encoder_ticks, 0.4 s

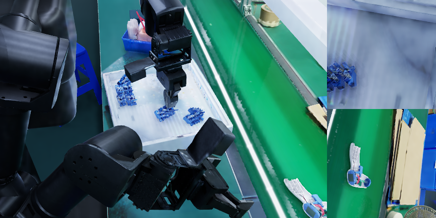R joints 21 -8 -24 -153 13 71 50, 367 -325 206, 81 22 -54, 27 -96 1, 107. L joints -78 36 -106 -126 -19 20 -78, 300 44 117, 0 0 -100, -29 96 0, 0. Camera 161 -708 780, 11 73 -67, 99 -16 -1
2286,1953,1780,308,2201,2851,2616,107,1165,2462,843,612,1830,2278,1160,0

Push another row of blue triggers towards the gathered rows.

2286,1953,1780,308,2201,2851,2616,107,1214,2434,800,674,1783,2291,1214,0
